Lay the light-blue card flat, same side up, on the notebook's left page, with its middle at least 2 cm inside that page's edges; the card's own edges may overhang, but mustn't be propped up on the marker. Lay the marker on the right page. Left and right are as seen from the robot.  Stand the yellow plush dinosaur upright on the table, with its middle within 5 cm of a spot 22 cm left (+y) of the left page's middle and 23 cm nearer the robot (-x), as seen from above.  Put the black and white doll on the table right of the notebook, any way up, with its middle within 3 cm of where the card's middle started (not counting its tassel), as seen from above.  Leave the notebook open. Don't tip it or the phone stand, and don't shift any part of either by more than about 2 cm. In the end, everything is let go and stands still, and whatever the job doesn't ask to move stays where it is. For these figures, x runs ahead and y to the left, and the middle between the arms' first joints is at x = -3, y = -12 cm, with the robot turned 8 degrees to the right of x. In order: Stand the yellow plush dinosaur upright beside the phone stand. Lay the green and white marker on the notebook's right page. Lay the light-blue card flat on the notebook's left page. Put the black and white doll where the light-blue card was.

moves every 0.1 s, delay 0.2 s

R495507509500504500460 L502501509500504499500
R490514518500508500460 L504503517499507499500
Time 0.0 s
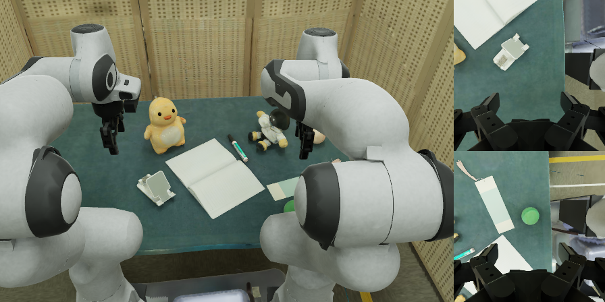C545 R555700459500600496500496400085e555612345 L432699462502600498500498400085e428612346

R485520526500511500460 L506505526499509498500
R485519527500511500460 L507505528499510498500
R486517526501511500469 L507504528499510498500
R486517525501511499479 L507504526499510498500
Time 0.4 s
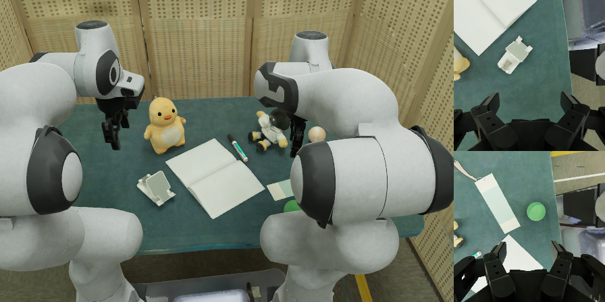C545 R551706466500600496488496401058e554609354 L434700469504600497490498401085e427609354

R486519526500511499488 L507505528499510498500
R486519526500511500500 L507504527499510497500
R486518527500511500500 L506504527499510498500
R487518526501511500500 L507504527499510498500
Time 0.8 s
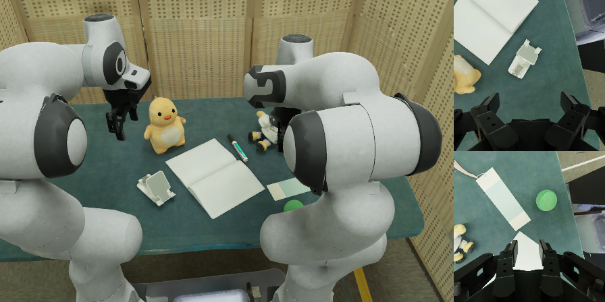C545 R545713476500600497472497404031e552606368 L436702480506600495475497403085e427606367

R485518525501511500500 L507505527499511498500
R486519526501511500500 L507504527499511497500
R486519526500511500500 L506504527499510498500
R486518527500511499500 L507504527499510498500
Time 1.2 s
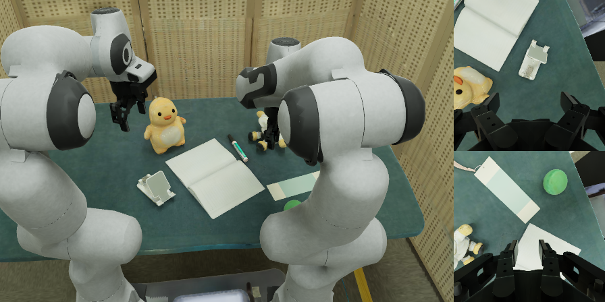C545 R539721487499600498457498410031e551605382 L439704490508599493460497408085e427605380

R487518526500511499500 L507504527498510498500
R487518526500511499500 L507504527498510498500
R487519526500511500500 L506504526498510498500
R487519526501510499500 L507504526499510498500
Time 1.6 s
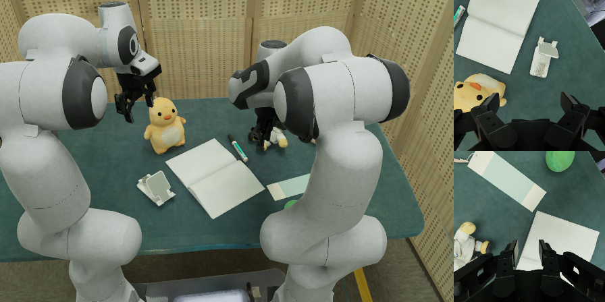C545 R533729497499600498443498418031e551607397 L441706501509599491447497415085e429606393

R486519526501510499500 L507504527499510498500
R485518525501511499500 L506504527499510498500
R486518526500511500500 L507504527498511498500
R487518526500511500500 L507504526498511498500
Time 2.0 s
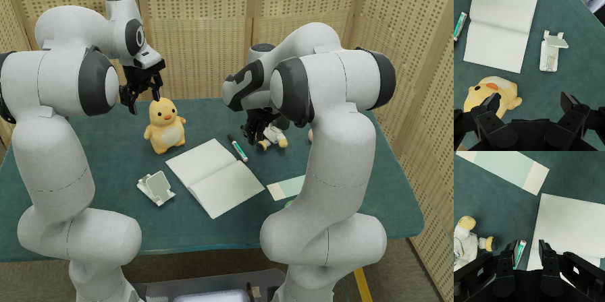C545 R528737507499600499430499428031e550611410 L443708512510599488435497424085e431608405

R487519526500511499500 L507504527499510498500
R486519527501511499500 L507504527499510498500
R492511516501506499500 L504502516499506498500
R494510514500505499500 L503502514499505499500
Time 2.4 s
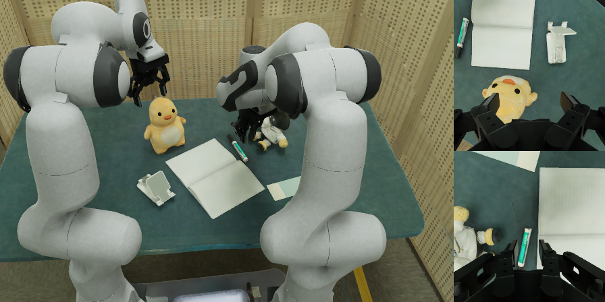C545 R522744517499600499419499441031e549617421 L446710522510598485423498436085e433613416

R495508514500507499500 L503502513499506499500
R491512517500506500500 L504503516499506499500
R494509511500503500500 L503503511499503499500
R498505507500503499500 L502501508500503499500
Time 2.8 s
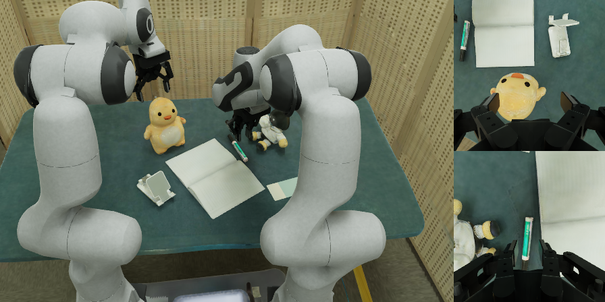C545 R518748523500600499414499448031e547621427 L447710528510598484418499443085e434616422

R497503508501504499500 L502500506499503499500
R495506508500503499500 L503501508499503499500
R496507508500503500500 L502503508
R498505507 L501501506500502499500
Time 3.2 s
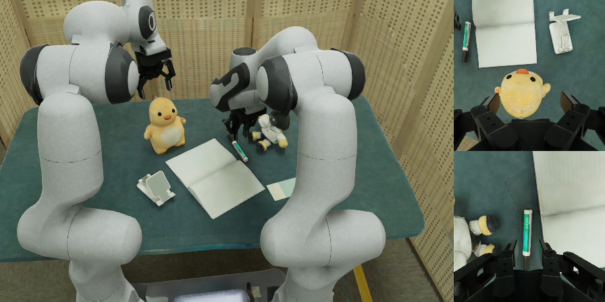C545 R516751526500600500412500453031e546624431 L448711532511598483416499446085e435619426

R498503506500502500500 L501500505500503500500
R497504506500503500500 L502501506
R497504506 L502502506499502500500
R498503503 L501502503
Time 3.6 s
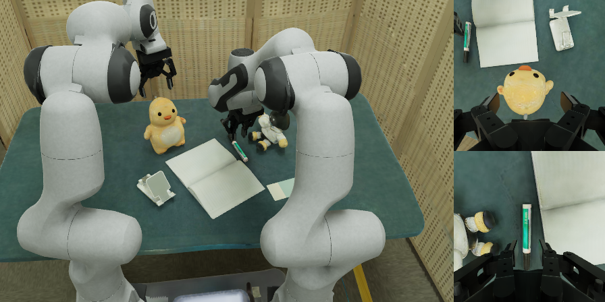C545 R515753528500600500410500456031e545626433 L449711534511598482414500449085e435621429

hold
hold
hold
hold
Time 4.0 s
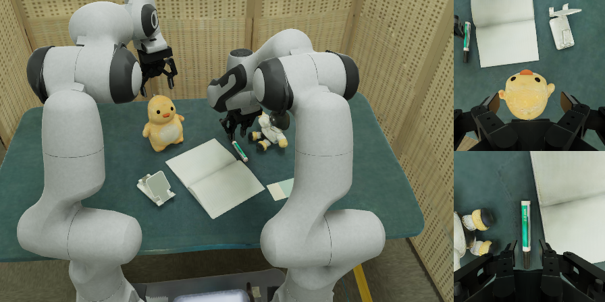C545 R515754529500600500410500457031e545627435 L449712535510598481413500450085e435622431

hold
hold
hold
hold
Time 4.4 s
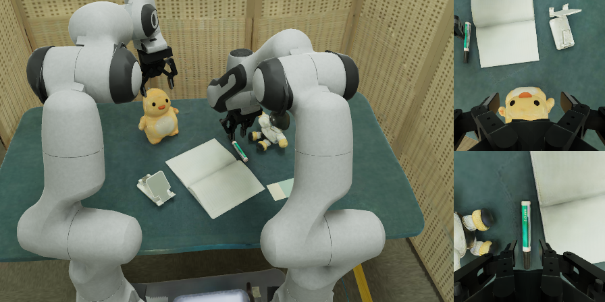C545 R515754529500600500410500457031e545627435 L449712535510598481413500450085e435622431

R500506502 L495503511501498500500
R500512503 L490507522501497500500
R500519506 L487511531502496501500
R500521507 L488513532501496501500
R500519505 L492516525501496501500
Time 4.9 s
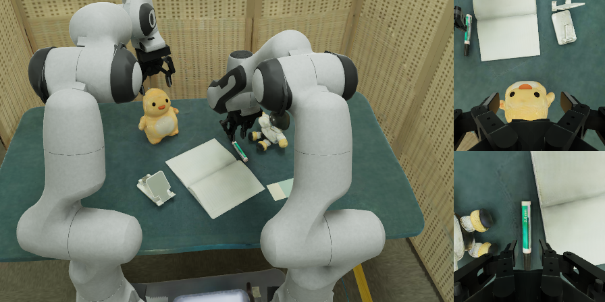C545 R515755529500600500410500457031e544628435 L447713539511598483414500448085e435624433

R500518503 L493521520501497501500
R500515502 L496528510
R501513502 L500529505
R501511502 L501525501
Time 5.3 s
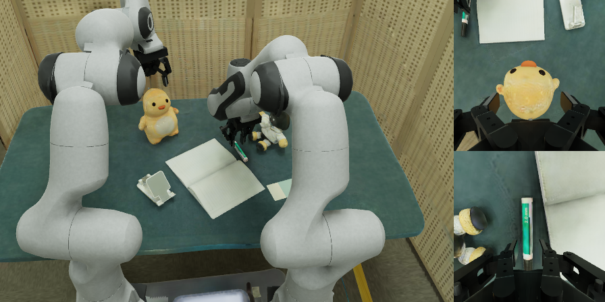C545 R515764531500600499410499457031e544633440 L442721550510598485417500444085e434632442

R500510501 L501522501
R499507502 L501512501
R500503502 L501504501
R500500502500501499469 L501500501501500500460
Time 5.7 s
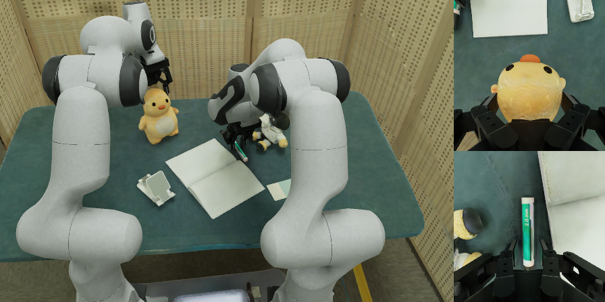C545 R515768531500600499410499457031e543635441 L442731550510598485417500444085e434635444

R501500501500501499469 L501500501500500500460
R500500500500500499473 L500501500500500500460
R500500501500499500482 L501502500500500500460
R501501500500500500485 L500503500500500500460
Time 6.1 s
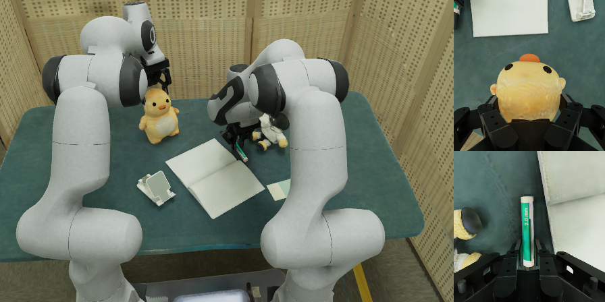C545 R515769531500600499409500458016e543636442 L442731550510598485417500444074e434635444

R500501500500500500485 L500502500500500500460
R499501500500500500485 L500502500
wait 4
R500491500 L500495500
R500481500 L500489500
R501469500 L500481500
R501464498 L500475500
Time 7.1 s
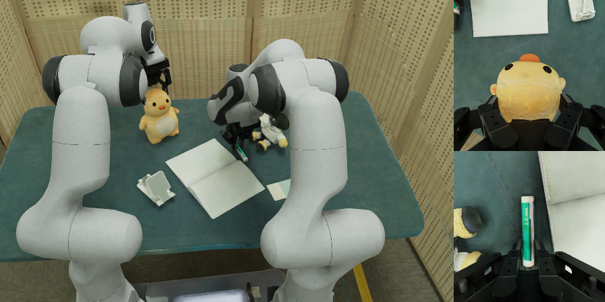C545 R515768531500600500410500457015e543635441 L442730550510598485417500444074e434635444

R501479497 L500481500
R501494498 L499492500
R501503499
L499498500
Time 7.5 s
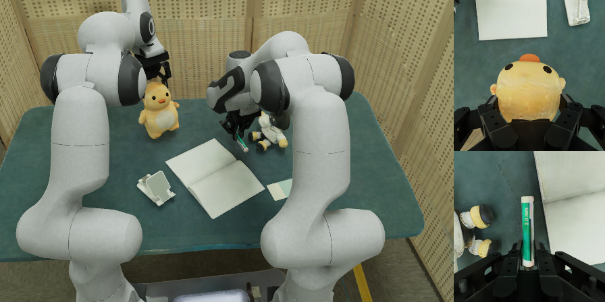C545 R515757532501600500409501457015e544630437 L443724551510598485417500444074e434634443

R500496500 L499495500
R500496500 L499496500
R500498499
hold
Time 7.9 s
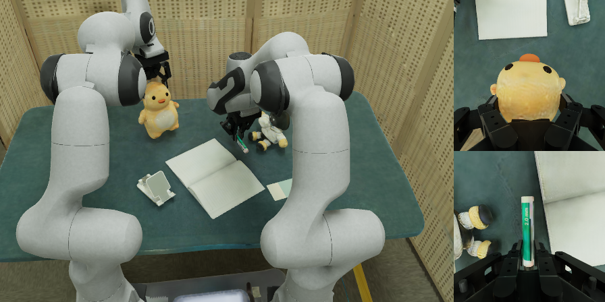C545 R515758532500600500410500457015e544630437 L443724551510598485417500444074e434634443

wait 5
R500500496 L492500489500501500490
R499500492501499500490 L484500479500503500490
R498500488 L477499471500505499490
R498500487501498501490 L478499471501505499490
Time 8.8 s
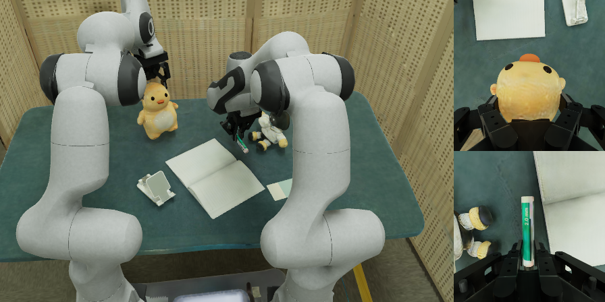C545 R515758531500600500410500457015e544630437 L441724548509598485417499445074e434632442

R499500487 L479500472501504500490
R499500487501498501490 L480501471501504500490
R498499487 L479500471500505500490
R497499487502499501490 L479500472501505500490
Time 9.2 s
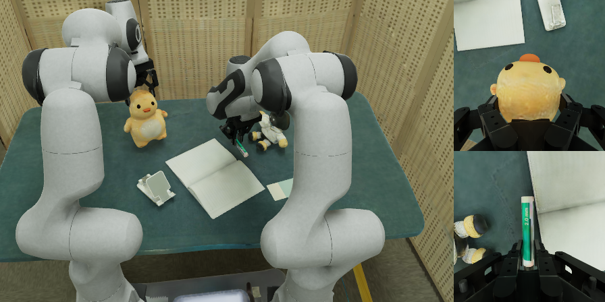C545 R514758526500600501411500455015e544627434 L432724537509598484413500450074e431624433

R498500487502499501490 L479500472501504500490
R498501486 L480500471501504500490
R498500486501498500490 L479499471500505500490
R497499488 L479500472501505500490
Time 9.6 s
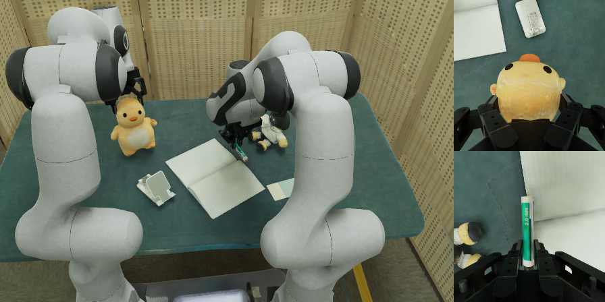C545 R513757520498600503412500453015e544624431 L423723526508598484410500456074e429617424

R498499487501498500490 L480500472501504500490
R498500487501498501490 L479500471501504500490
R498500488 L480500470500505500490
R498500487501498501490 L481500471500506500490
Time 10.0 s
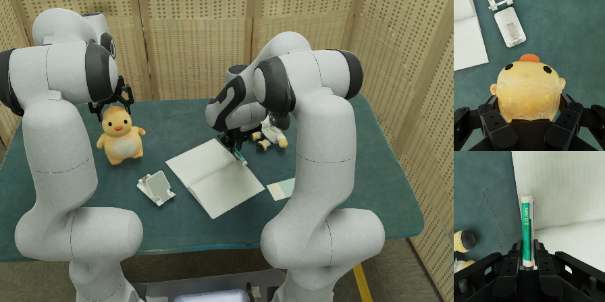C545 R512757516498600504413500451015e544622428 L415723516507598483408500461074e427613417

R498500487 L482500470501506500490
R498500487501499501490 L482500470501506499490
R498500487501499501490 L484500468501506499490
R498499487501498501490 L485500468500507500490
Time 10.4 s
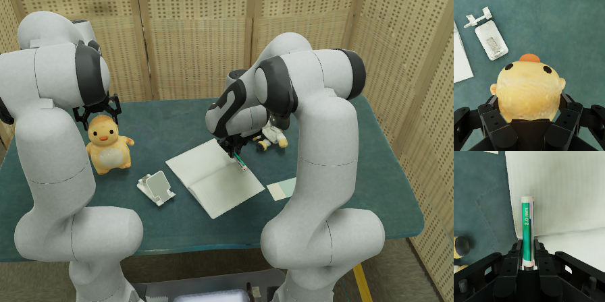C545 R512757510497600505414500449015e544619425 L406723502506598483405500469074e425609407

R498500487 L489500467501509501490
R498499487501498500490 L491500466501510500490
R498500488 L497500465501511500490
R498500487501498501490 L502501465500512500490
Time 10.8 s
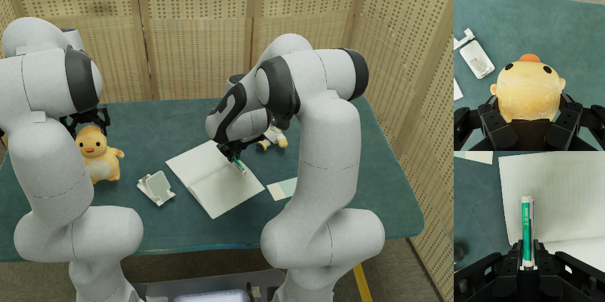C545 R511757505496600506415500447015e544617422 L400723489504598482402500480074e425606397

R498500487 L512501467501511500490
R498499487501498501490 L516501468501510500490
R497499487 L520501470501508500490
R497499487502498501490 L522501472501507500490
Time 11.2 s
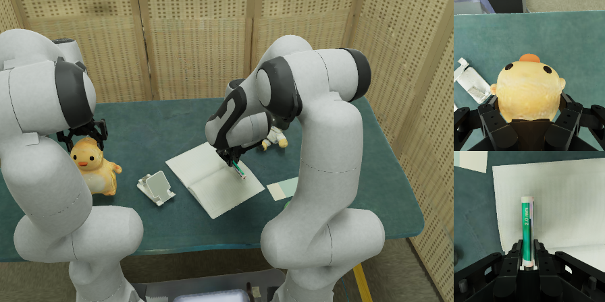C545 R510757500495600507417500445015e545616419 L402723476501598482400500496074e425605384

R497500487 L525501475501506500490
R498501486501499501490 L526501475500505500490
R498502487501498500490 L527501477500505500490
R497503489 L528501477500505500490
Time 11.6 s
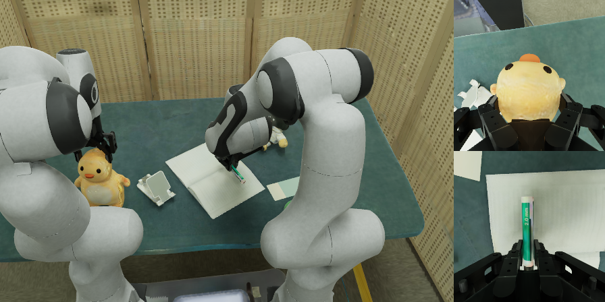C545 R509757494494599509418500443015e545614416 L411723465499598482400501506074e427605371

R498507490501498500490 L529501478501504500490
R499509493 L527501477500504500490
R500507497 L517501486
R499506499 L513503489500502500490
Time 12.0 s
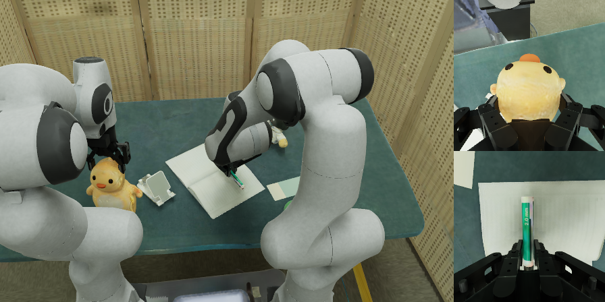C545 R508759490493599509419500441015e544614415 L422723456498598482401500513074e427607361

R499505500 L513506490501503499490
R499506500 L516507487501503499490
R500506500 L512505490501502500490
R500504501 L505506496
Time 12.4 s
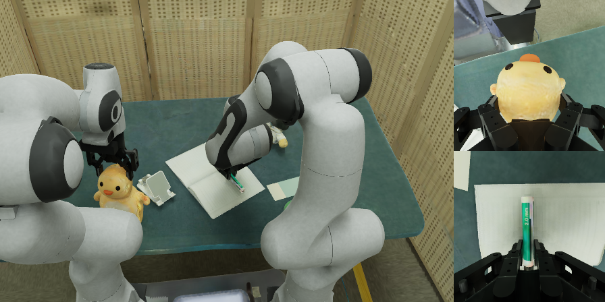C545 R508761489493599510420500441015e544614416 L428724451497598482401500517074e427609356

R499502501 L503508499
R499502501 L502510499
R499503501 L502510499
R499503501 L502508499
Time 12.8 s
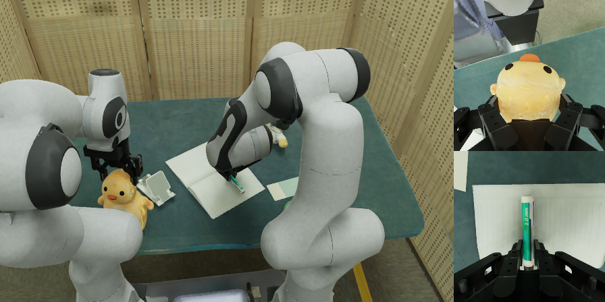C545 R508762489493599510420500441015e544615417 L430727449496598482402500518074e427609354

R499503501 L503508499
R499502501 L502507499
L502504499
L501502500
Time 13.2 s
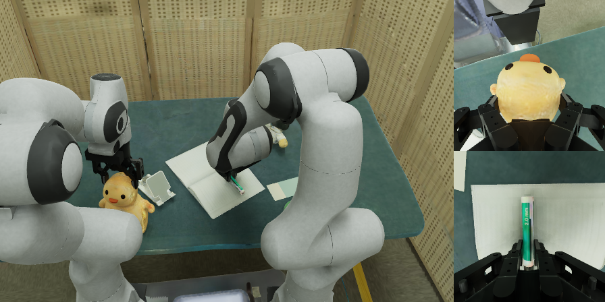C545 R508763489493599510420500441015e543615418 L431730449496598482402500518074e427609356

R499501501500500500516 L501500500500500499514
R500500501500500500516 L501500500500500499512
R500500501500500500516 L501500500500500499512
R500500500500500500509 L501501499500500500506
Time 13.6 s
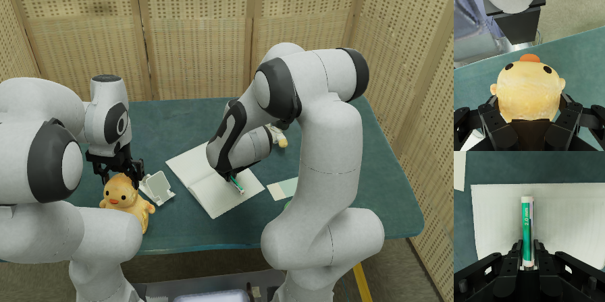C545 R508763489493599510419500441019e543615418 L431730449497598483402500518076e427608356

hold
hold
hold
hold
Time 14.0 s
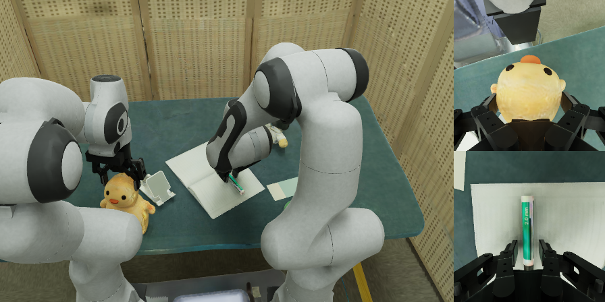C545 R508763489493599510419500441031e543615418 L431730449497598482402500518085e427609356

R501486500 L500490500
R502472500 L500479500
R510469499500495500500 L500470499
R515479497499490499500 L500470499
R522495497499487499540 L497469499
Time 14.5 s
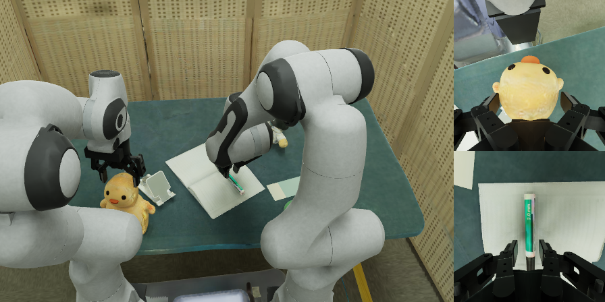C545 R509757490493599510420501440032e545613414 L431725449497599483402500518085e426610353

R524498499499485499540 L494466499
R517497499500489500540 L493472498
R520497498499488499540 L486479497
R523498498499483499532 L481483497
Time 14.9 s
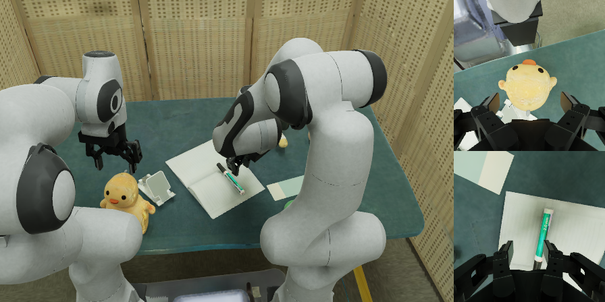C545 R518753489494599508433502426048e548610408 L430712449497599483402500518085e426613346

R531499499499482499523 L477480497
R532498500500482499514 L478480496
R528498498499482498500 L488491497
R528497498499482498500 L495498499
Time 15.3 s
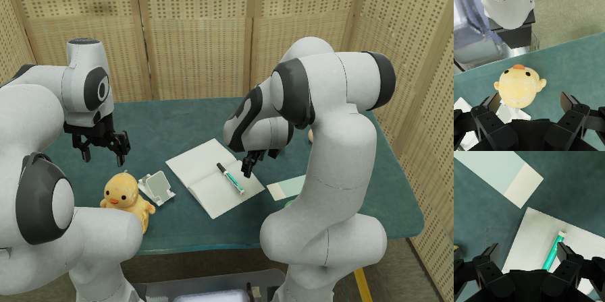C545 R528753489494600506452502412083e550610407 L423704448497598483402500518085e426614342

R530497499499482499500
R531498500499482499500 Le493500501
R530499499499482499500 Le492500501
R529498500500481498500
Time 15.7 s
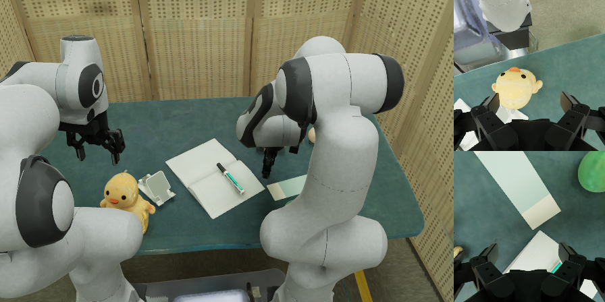C545 R541752489495600503477502403085e553609406 L421703447497598483402500518085e426615341

R529498499500481498500
R529498499499482498500
R518498499499490499500
R515498500500492499500
